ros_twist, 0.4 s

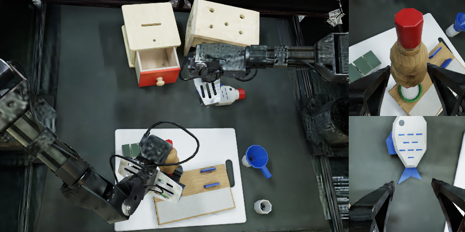R 94 -52 64, 1 -33 -94, -99 -11 3, 56. L -124 82 126, 51 -57 -65, -52 -80 30, 52. Camera -252 200 863, 32 -18 -93, -6 -98 17

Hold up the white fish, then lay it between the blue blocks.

right_twist: {linear: {x: 0.000, y: 0.000, z: 0.000}, angular: {x: 0.00, y: 0.00, z: 0.00}}
right_gripper: {position: 0.054}
left_twist: {linear: {x: -0.082, y: -0.016, z: -0.024}, angular: {x: 0.19, y: -0.48, z: -0.05}}
left_gripper: {position: 0.039}
